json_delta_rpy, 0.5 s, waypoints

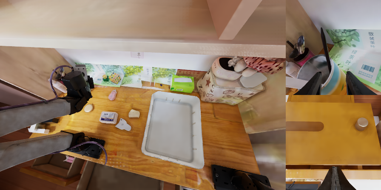R -266 -208 169, 68 1 -73, -2 100 -1, 0. L 328 459 347, 70 66 -26, 54 -73 -41, 29. Camera 52 5 744, 46 17 -87, 19 -98 -9

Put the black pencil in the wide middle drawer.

{"right": {"position": {"x": 7.9, "y": 1.6, "z": -4.5}, "rotation": {"roll": 0.1, "pitch": -2.4, "yaw": -0.7}}, "left": {"position": {"x": 1.8, "y": 4.9, "z": 15.7}, "rotation": {"roll": -0.2, "pitch": -5.2, "yaw": 2.2}, "grip": 0.32}}
